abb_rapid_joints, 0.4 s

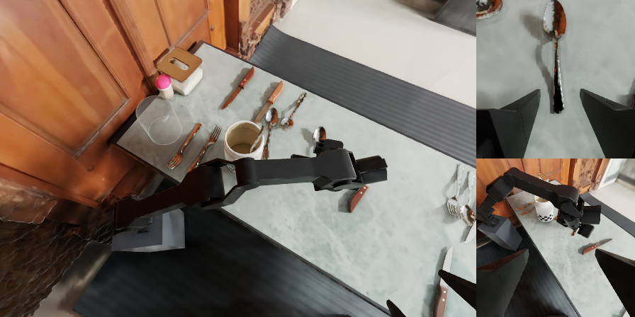R joints 1 59 84 -65 0 0, 153 -158 337, 44 63 -64, 82 -58 -1, 86. L joints 1 144 130 -62 -24 -66, 392 -5 44, 45 8 -89, 29 -95 6, 51. Camera 68 81 710, 32 19 -93, 51 -86 0
T_ROB_R: MoveAbsJ [0.8,59.2,84.2,-65.1,-0.5,0.0], vmax, fine, tool0;
T_ROB_R: g_MoveTo 86.0;
T_ROB_L: MoveAbsJ [1.4,144.2,130.5,-62.4,-23.9,-66.2], vmax, fine, tool0;
T_ROB_L: g_MoveTo 50.5;

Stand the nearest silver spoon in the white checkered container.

T_ROB_L: MoveAbsJ [1.3,144.9,128.3,-60.2,-23.6,-69.8], vmax, fine, tool0;
T_ROB_L: g_MoveTo 28.2;
